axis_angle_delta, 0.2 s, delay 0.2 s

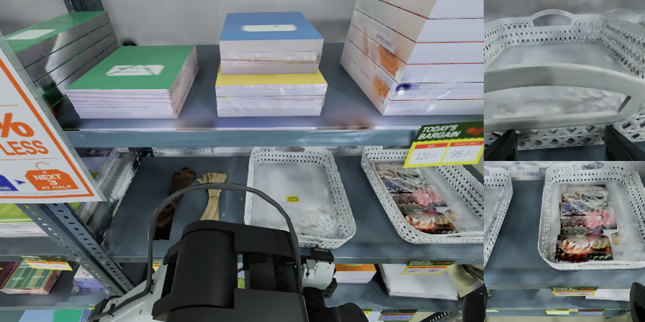R 105 -355 229, 84 3 -54, 1 -100 -4, 98. L 180 -56 33, 99 -8 -7, -8 -100 -3, 59. Camera -87 74 557, 74 2 -67, 1 -100 -2

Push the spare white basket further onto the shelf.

right position: 0.0 0.0 0.0
left position: -1.6 1.5 1.3; rotation: 0.13 0.76 -0.64 8.4; gripper: 6.5
